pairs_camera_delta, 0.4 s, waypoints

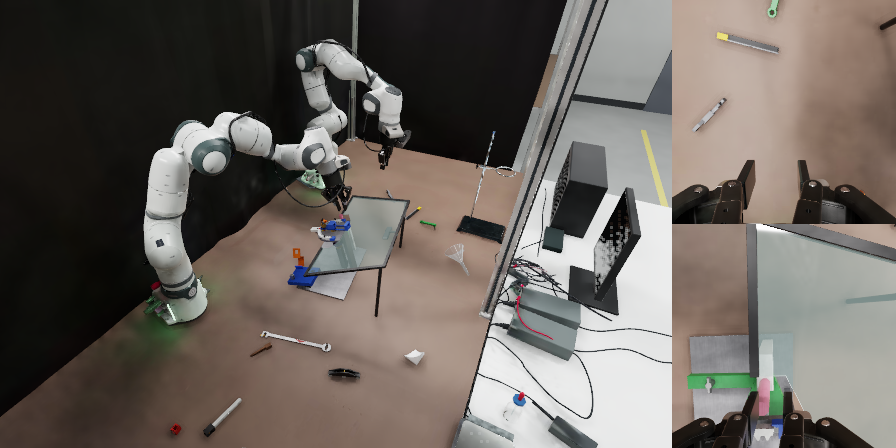R 25 -70 1586, 30 83 48, 89 -6 -45, 23. L 226 -275 1781, -3 78 62, -45 54 -71, 39. Camera 1122, 0 -80 -60

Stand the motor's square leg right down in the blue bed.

R: position x=-14 y=+0 z=-7 rotation rx=-0.4 ry=-0.8 rz=+1.3 grip=-1 | L: position x=+0 y=+0 z=+0 rotation rx=+0.1 ry=-0.1 rz=-0.1 grip=-1
